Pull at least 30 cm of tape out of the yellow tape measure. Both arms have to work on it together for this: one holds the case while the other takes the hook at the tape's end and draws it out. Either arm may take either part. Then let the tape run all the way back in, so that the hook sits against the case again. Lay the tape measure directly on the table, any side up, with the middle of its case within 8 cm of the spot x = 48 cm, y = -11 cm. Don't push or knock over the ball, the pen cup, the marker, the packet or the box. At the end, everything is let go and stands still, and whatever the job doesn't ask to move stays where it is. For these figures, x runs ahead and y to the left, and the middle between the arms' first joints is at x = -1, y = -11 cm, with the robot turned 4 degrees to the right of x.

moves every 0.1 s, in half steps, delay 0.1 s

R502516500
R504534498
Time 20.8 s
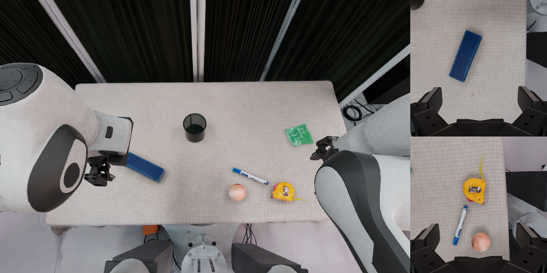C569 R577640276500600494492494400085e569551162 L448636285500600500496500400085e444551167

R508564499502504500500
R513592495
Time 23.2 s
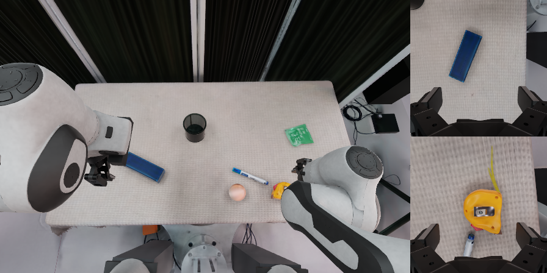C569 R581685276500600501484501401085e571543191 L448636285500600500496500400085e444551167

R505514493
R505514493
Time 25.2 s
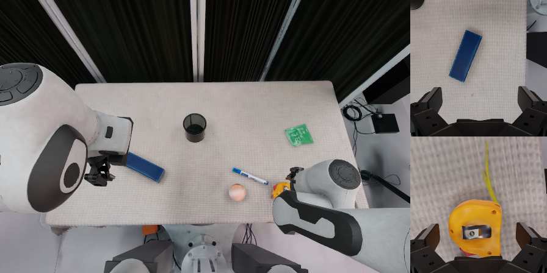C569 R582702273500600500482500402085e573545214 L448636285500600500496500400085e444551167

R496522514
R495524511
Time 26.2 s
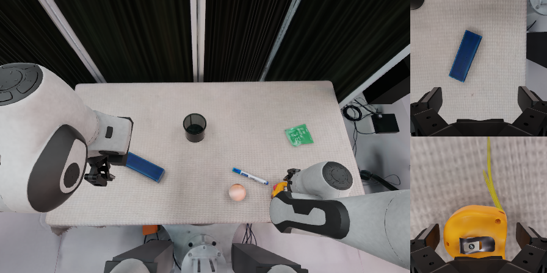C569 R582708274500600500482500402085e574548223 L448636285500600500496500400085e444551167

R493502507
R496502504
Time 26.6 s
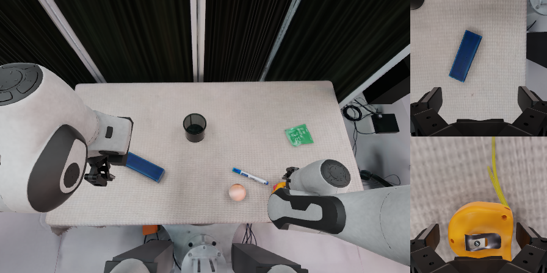C569 R581708275500600500482500402085e574548224 L448636285500600500496500400085e444551167

hold
hold
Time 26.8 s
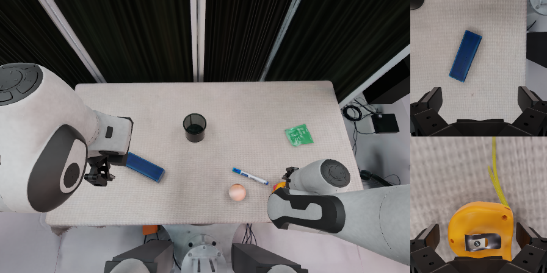C569 R581708275500600500482500402085e574548224 L448636285500600500496500400085e444551167

hold
R500498498500502500460
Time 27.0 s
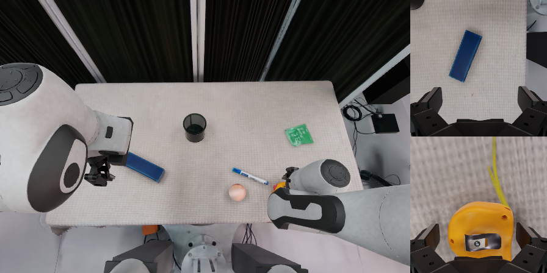C569 R581708275500600500482500402085e574548224 L448636285500600500496500400085e444551167

R500498498500502500460
R500498498500502500460
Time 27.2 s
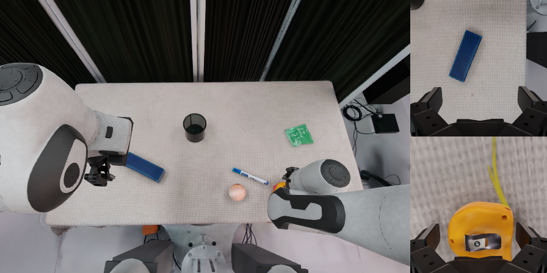C569 R581708275500600500482500402070e574548224 L448636285500600500496500400085e444551167

R500498498500502500460
R500500498500502500460
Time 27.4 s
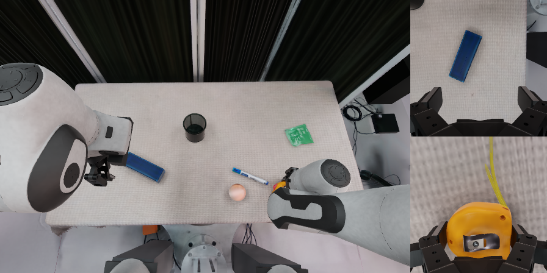C569 R581708275500600500482500402065e574548224 L448636285500600500496500400085e444551167

R500500498500502500460
R500500498500500500460
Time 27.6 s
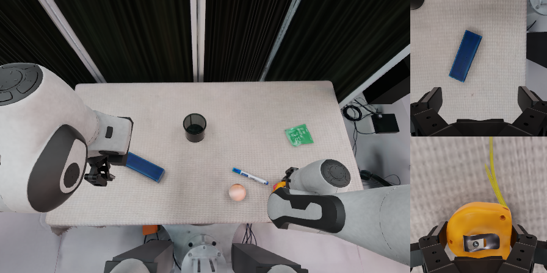C569 R581708275500600500482500402065e574548224 L448636285500600500496500400085e444551167

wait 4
R500488498 L511500509500498496500
R500476498 L524500517503494492500
R500452498 L541502529504490484500
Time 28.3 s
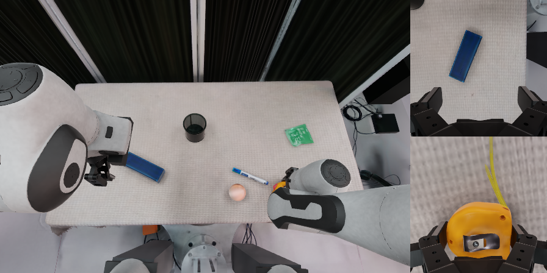C569 R581708275500600500482500402065e574548224 L448636286500600500496500400085e444551167

R500426498 L556504537504484480500
R500398502500502500490 L562506541503482476490
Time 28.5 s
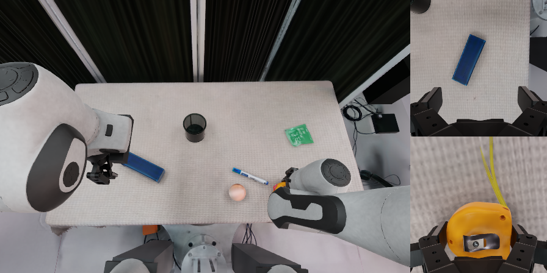C569 R581706274499600498482498402065e574547221 L451636287505600503499503400085e444551167

R502378502502504500490 L561508543503482474490
R504386502 L550508538501484478491
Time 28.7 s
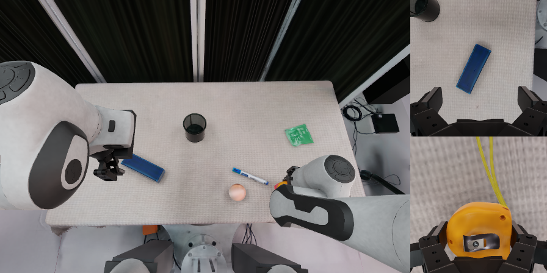C569 R581700275499600497481497402065e573545213 L455636290510599505503504400075e443550169

R498386502500508502490 L544508535500484480494
R494390501495512505490 L540506533500484480495
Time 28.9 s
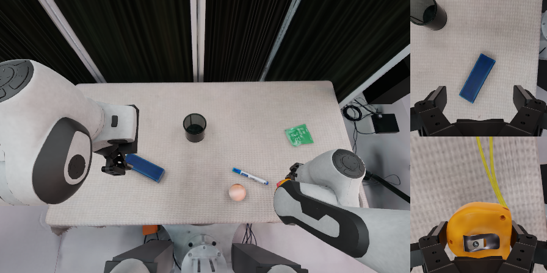C569 R580692276498600497480497402065e572544203 L458636292515599506507505400075e443549171

R488390503489516507490 L543506531503484478494
R491414507493514505490 L533506524502488482500
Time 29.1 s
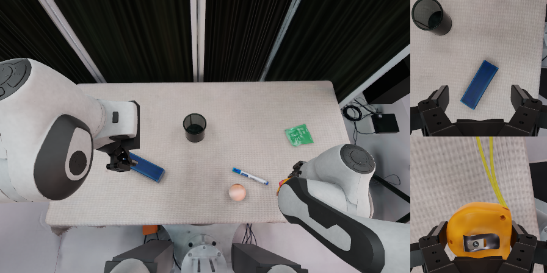C569 R580686275496600494477493403065e571543195 L460636294519598508511506401070e443549172

R474422519491516507490 L533508524502488482495
R457430527489520511490 L535508524500486480495
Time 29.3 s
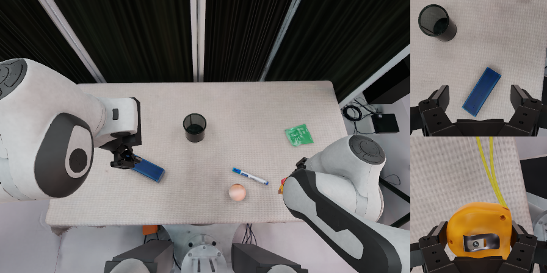C569 R579680276495600492474491404065e571543191 L462636296523597509513506401069e442549173

R442428531484522512490 L539510525503484478495
R431438542480524514490 L541514525503482478494
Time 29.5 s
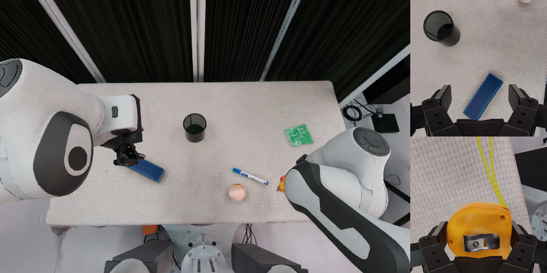C569 R575676277490599489469486406065e571543189 L464636297527596511517507402064e442548173

R424448549478526514490 L543516525503482476495
R426466550479526512490 L540516523503484478495
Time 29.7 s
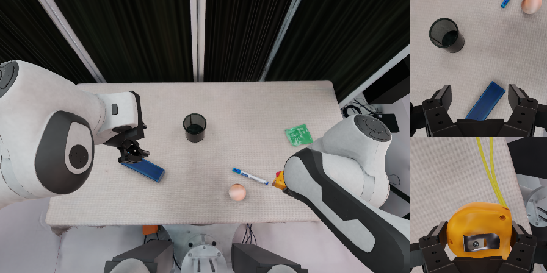C569 R569671280485598485464481409065e571543191 L467636299532594514521507403059e441548174

R425482554476526513490 L540518523503484478494
R423492555472528513490 L541518525503482476494
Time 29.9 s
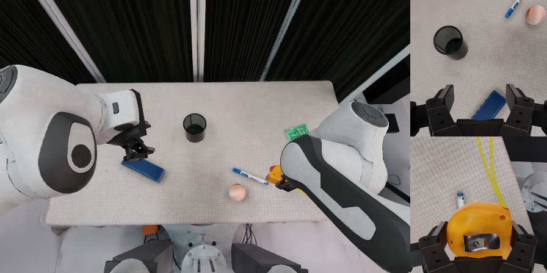C569 R563669283481596482459476412065e571543194 L469636301536592516525507403059e440548175

R434498551474524513490 L538516523501484478494
R431496554474526513490 L538518523501484478494
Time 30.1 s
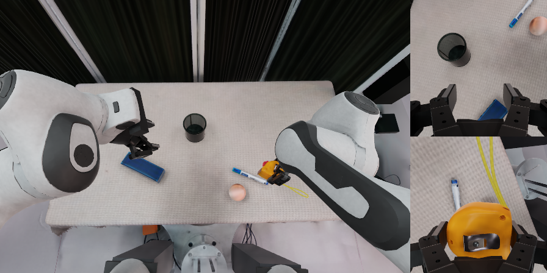C569 R557669286476594478454469417065e571543200 L472637302541589519530507405053e440547176

R427494556472526513490 L539518525503482476495
R434492551475524511490 L537518525503484478495
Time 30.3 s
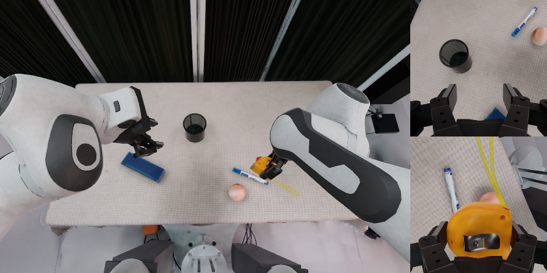C569 R552669289470592474450462422065e570544206 L474637304545587522534506406048e439547177

R429490554475524511490 L539522525502486480494
R425488556474526513490 L539524525505486478494
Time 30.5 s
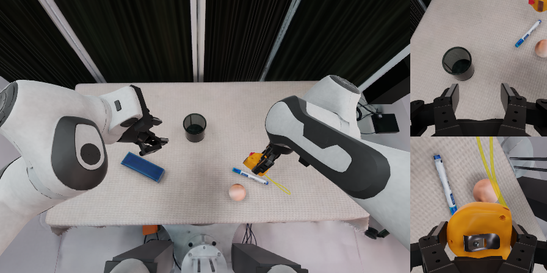C569 R546669292466589471447456428065e570545212 L477637306548584524539504408048e438547179

R429488552476524513490 L537522525504488480494
R427488554476524513490 L537526525504488480492
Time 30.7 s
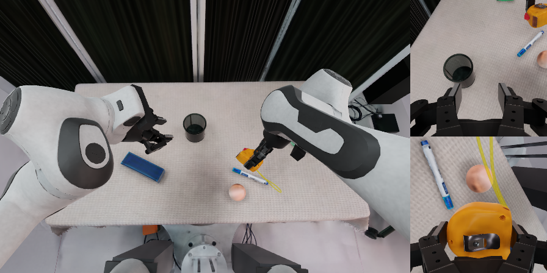C569 R540668296460586468444450434065e569546217 L480638308552581528542503410042e437546181

R425488556477524511490 L539528527504488482492
R423488557477524511490 L541530529504488482492
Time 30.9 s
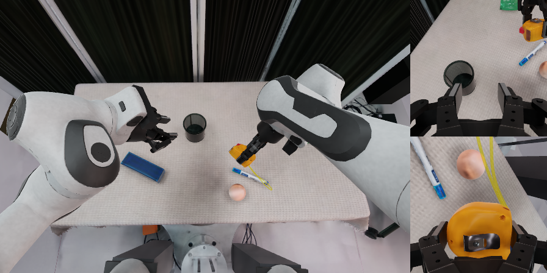C569 R534668299455583467442444440065e569547221 L483639310556577531546502411035e436546183

R421486559477524511490 L545538531504490484493
R418486561479522512490 L546544534503490488494
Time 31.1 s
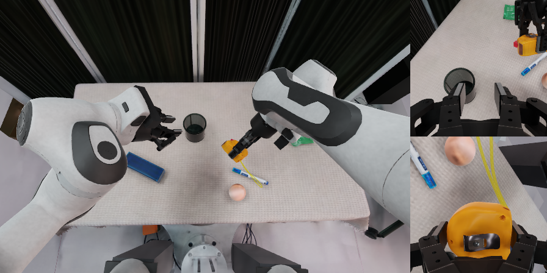C569 R528667302450579466441440447065e568549226 L486640311558574533549501413034e436545186

R423486557479520512490 L546546536503492490494
R442488546483514508490 L536536532501494494500
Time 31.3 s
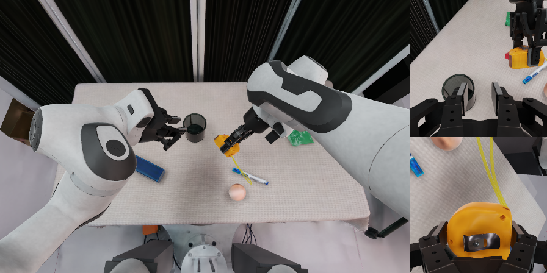C569 R522667306445576465440435453065e567550230 L489643313560572536551500414028e436545190

R451488541487510507490 L531534532
R459488538489510505490 L525532531
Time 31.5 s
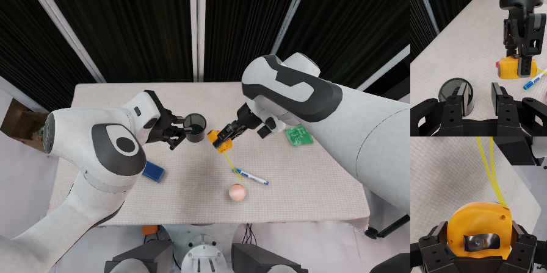C569 R518667309443574464440433457065e566552233 L492645314561571536552499415028e437544194

R462486534490508503490 L523532529
R466484530492508503490 L521532527
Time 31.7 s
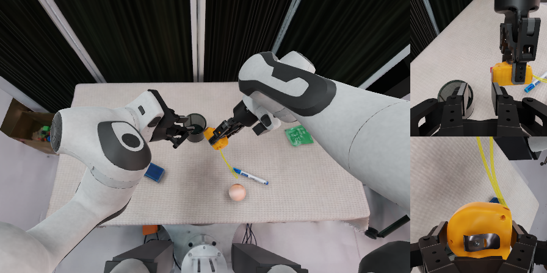C569 R515667311441573464440431459065e566553235 L493646315561571536552498415028e438544197

R471484527492506503490 L520530522
R480486520494504501490 L514522520
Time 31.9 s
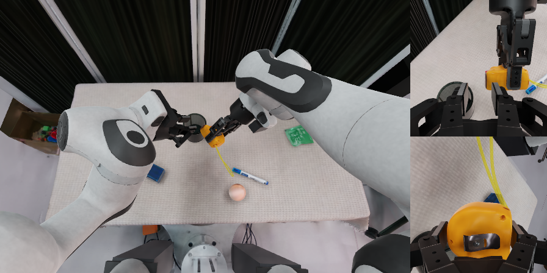C569 R512667312440572464440430461065e565554237 L495648316561571536552498415028e439543199

R490488515 L512520518
R497488512 L512520518
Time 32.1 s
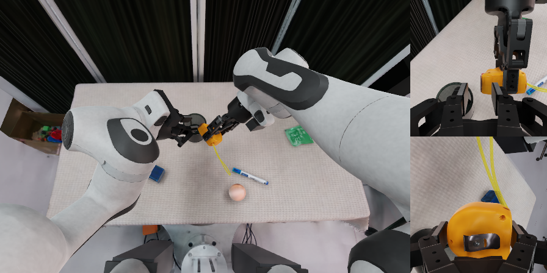C569 R511667313440571464440430462065e565554238 L496649317561571536552498415028e440543201

R499486510 L514522518
R499486508 L516524518
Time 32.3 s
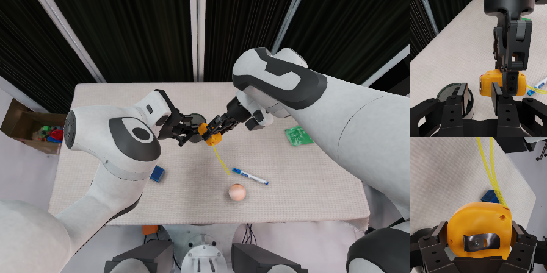C569 R511667313440571464440430462065e565555238 L496649318561571536552498415028e441543202

R499486508 L516526518
R501488508 L512522516
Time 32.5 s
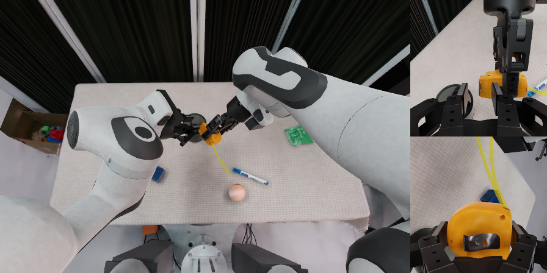C569 R511666313440571464440430463065e565555238 L497650318561570536552498415028e442543203

R501494506 L506518515
R504498502 L505512513
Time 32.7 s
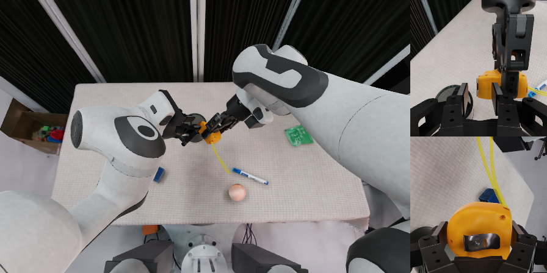C569 R510665314440571464440429463065e565555238 L498651318561571536552498415028e442543204

R506502501 L503510510
R506504499 L503508510
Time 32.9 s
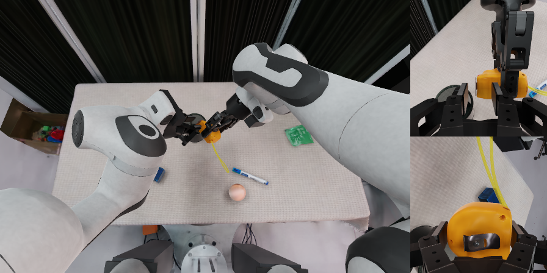C569 R510665314439571463440429463065e565555238 L498651319561571536552498415028e443543205

R506502499 L503510508
R504500498 L503510508
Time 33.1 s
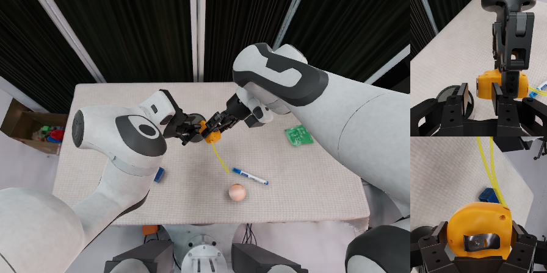C569 R510665314439571463440429464065e565555238 L498652319561571536552499415028e443543205

L503508506
L502504504
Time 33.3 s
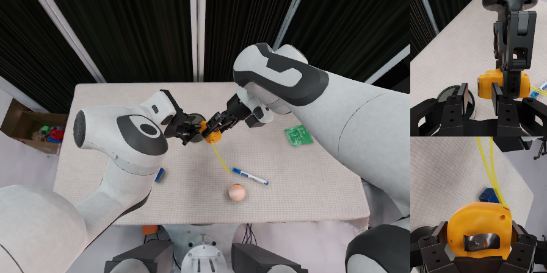C569 R511665314439570463440429464065e565555238 L498652320560571536552499415028e443543206

hold
hold
